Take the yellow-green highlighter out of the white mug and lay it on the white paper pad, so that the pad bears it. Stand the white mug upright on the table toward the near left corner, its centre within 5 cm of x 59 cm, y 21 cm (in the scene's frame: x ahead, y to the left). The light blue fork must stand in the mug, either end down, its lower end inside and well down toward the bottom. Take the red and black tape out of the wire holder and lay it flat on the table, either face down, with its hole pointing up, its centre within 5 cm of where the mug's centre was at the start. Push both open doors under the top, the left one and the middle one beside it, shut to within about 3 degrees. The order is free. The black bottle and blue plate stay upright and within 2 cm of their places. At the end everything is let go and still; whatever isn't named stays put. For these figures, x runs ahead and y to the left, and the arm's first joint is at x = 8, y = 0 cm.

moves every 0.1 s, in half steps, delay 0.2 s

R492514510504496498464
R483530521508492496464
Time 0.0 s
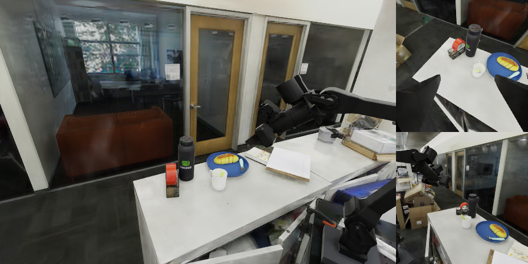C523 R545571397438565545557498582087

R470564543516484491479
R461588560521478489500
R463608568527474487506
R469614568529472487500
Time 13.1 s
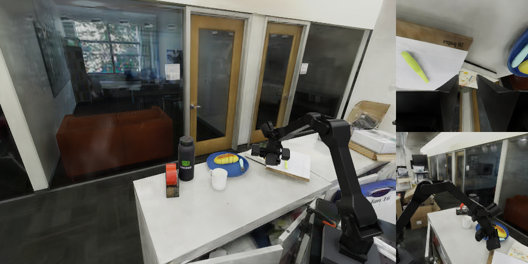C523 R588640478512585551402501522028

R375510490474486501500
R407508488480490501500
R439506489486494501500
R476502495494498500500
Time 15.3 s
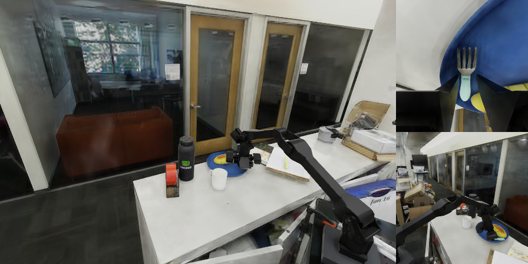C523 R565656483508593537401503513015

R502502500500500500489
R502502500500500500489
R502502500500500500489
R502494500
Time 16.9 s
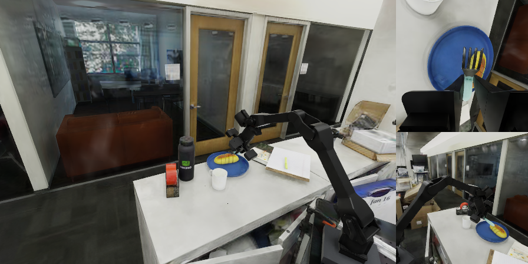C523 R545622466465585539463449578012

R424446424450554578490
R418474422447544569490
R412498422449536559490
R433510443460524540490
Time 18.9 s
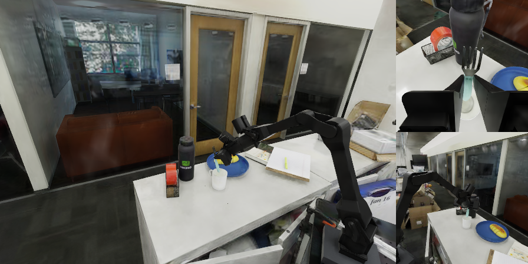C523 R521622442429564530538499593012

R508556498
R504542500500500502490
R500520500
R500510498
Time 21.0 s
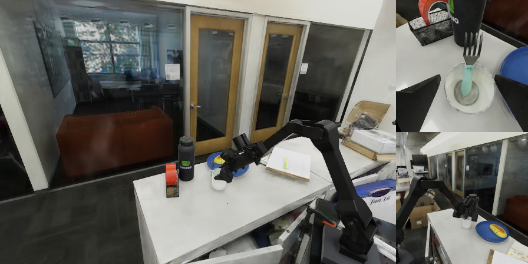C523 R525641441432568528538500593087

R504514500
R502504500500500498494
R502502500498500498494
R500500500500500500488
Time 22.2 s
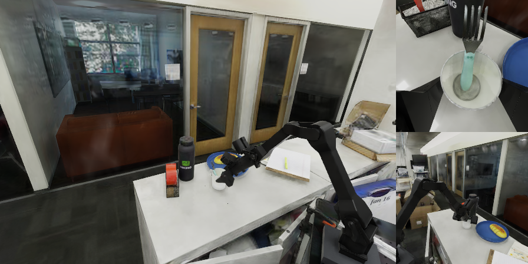C523 R527645441434570528538499592067

R489470488500496500504
R479462477500492500500
R453472448500484500500
R432484425500478500500
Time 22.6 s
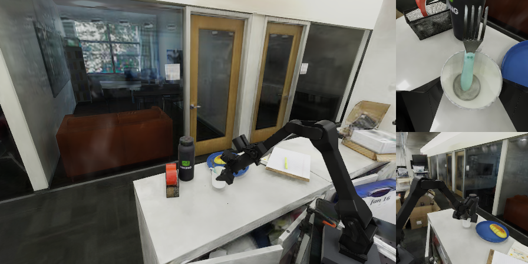C523 R525640439434570526536500593068

R419496406500474500500
R419498400500474500500
R421498396500472502500
R423500394500472502500
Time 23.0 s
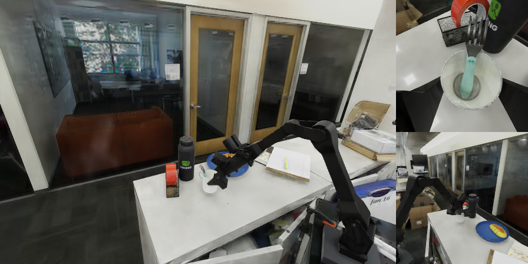C523 R510638422431570514520499598068

R429502391500472500500
R433502389500472500500
R437500387500474500500
R440502385500474500500
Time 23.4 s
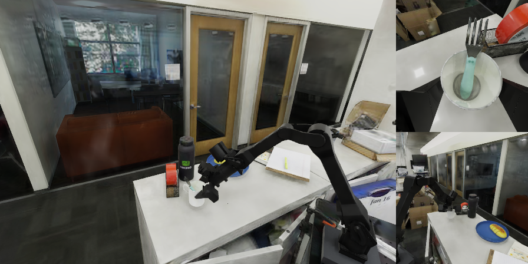C523 R494638398429570499498499600068

R447504390500474500500
R453508396500476500500
R468520427500484500500
R480528455500490500500
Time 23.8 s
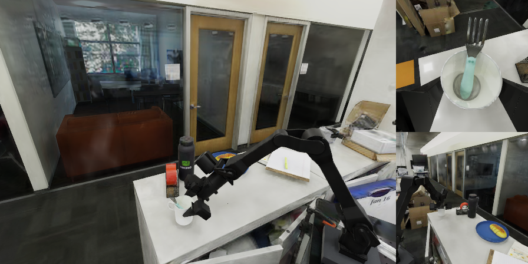C523 R484640377430570487481500598068

R491528482
R496522494
R498510500
R500506500
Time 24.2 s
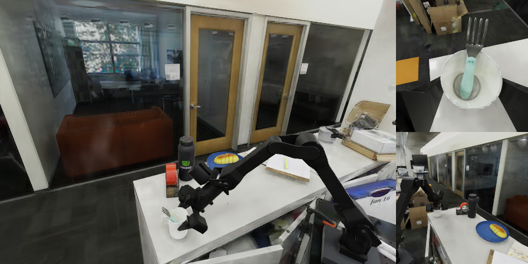C523 R483644373430570485478500598068

R500500500500500500520
R502502500500500500520
R500500500500500500513
hold
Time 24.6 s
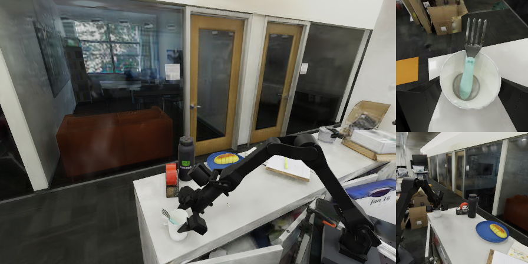C523 R483645373430570485478499598089

hold
hold
hold
R510490502
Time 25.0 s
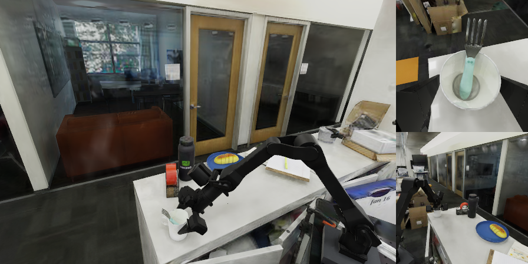C523 R483645373430570485478499598086

R518478503
R536456508
R551438512
R545440528512496507460
R532450545523494515460
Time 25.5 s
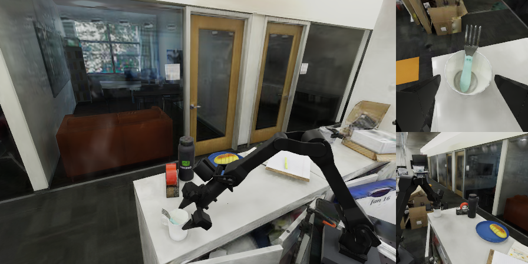C523 R490635375430570486478498598079

R502470582547490528468
R479486611566490537490
R468498632584490540509
R470500636590494538500
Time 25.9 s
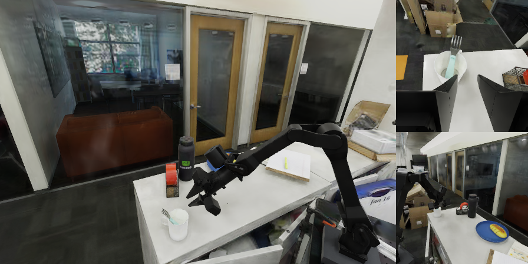C523 R490629389419559498474468591042

R475500637594500534500
R479496637596506531500
R486496633597512525500
R492498629597518519500
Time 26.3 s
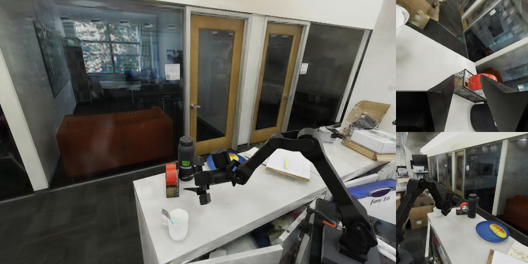C523 R484630416408529524487415552040

R497496594573516513500
R499498564549512510500
R499500528520506505500
R498500506508502502500
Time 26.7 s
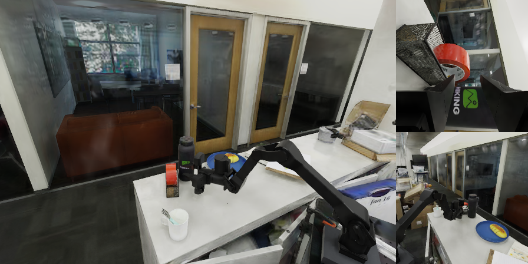C523 R483630437409501541499400501040

hold
hold
hold
hold
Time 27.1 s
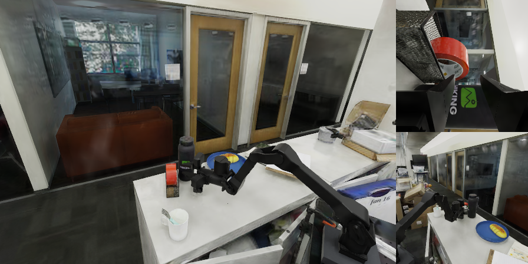C523 R483630437409500541500400499040

hold
R492500504
R482500511
R469496520
R457498522
R457498522
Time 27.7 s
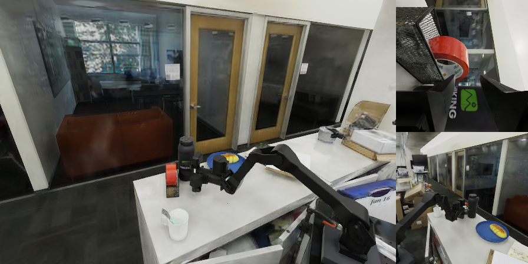C523 R480630439409500541500400499040

R461496522
R471496517
R477498511
R488500505
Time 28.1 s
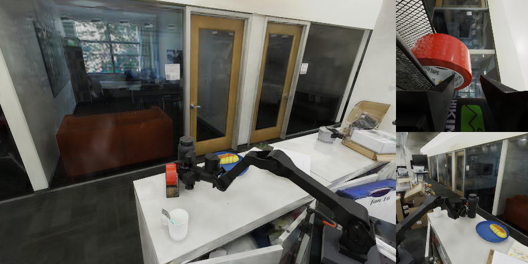C523 R472631444409500541499400499040

R494500502
R498500500500500500460
R498498500500500500460
R500498502500500500476
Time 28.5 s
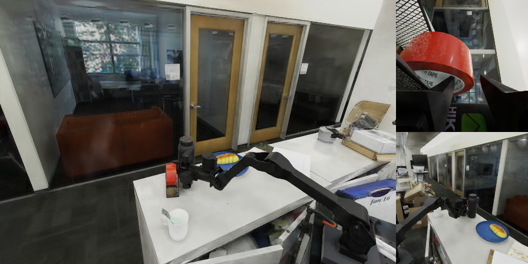C523 R470631444409501541499400500021

R500496502500500502485
R500496500500500502485
R500498500500500500485
hold
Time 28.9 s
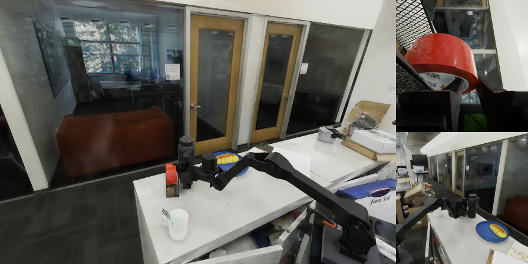C523 R470631444409501541499400500016

hold
hold
hold
R500494500
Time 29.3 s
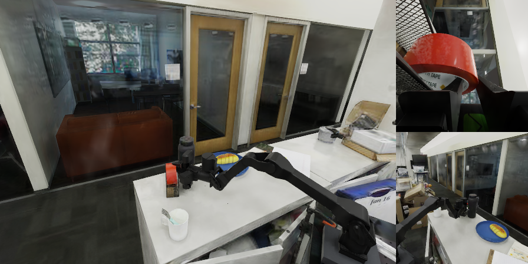C523 R470631444409501541499400500016

R500488500
R500468500
R502450498
R504438490
R503436480
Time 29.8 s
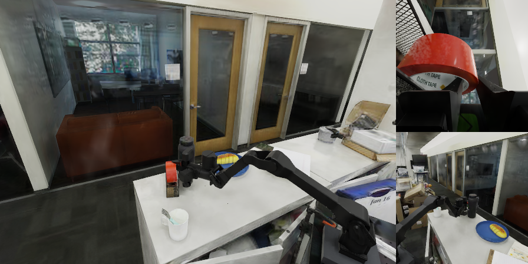C523 R470626444409501541499400500016

R506454458500502496490
R511472439498504492490
R521488437497512474490
R529492443496518456490
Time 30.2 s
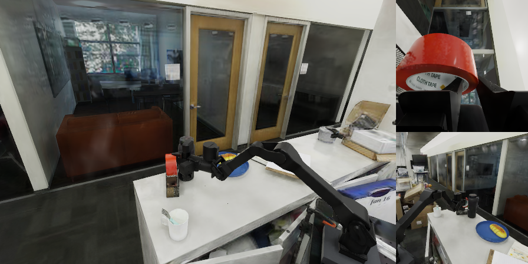C523 R472616437410503543497400501016

R544496460497522440490
R557506471499524432490
R564532499503518430490
R569554523503514430490
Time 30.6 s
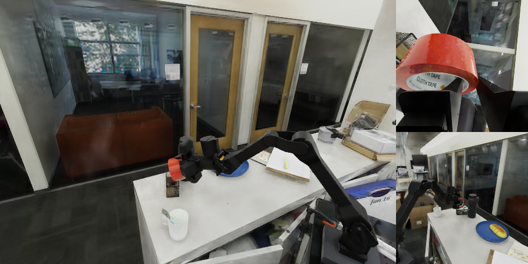C523 R480614427423536553460408504016

R572570545501510434490
R577576552501508434490
R581576552499504432490
R584576550495502432490
